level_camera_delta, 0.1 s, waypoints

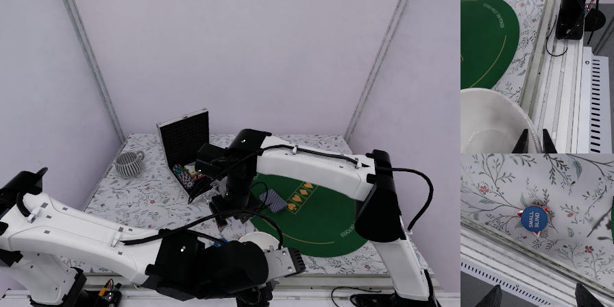R 3 506 316, -12 99 -8, 88 14 45, 65. L 90 504 179, 72 66 22, 19 11 -97, 12. Camera 656, 0 64 77, 100 0 0

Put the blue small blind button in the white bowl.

R478559507508488497499 L500499501500499499488
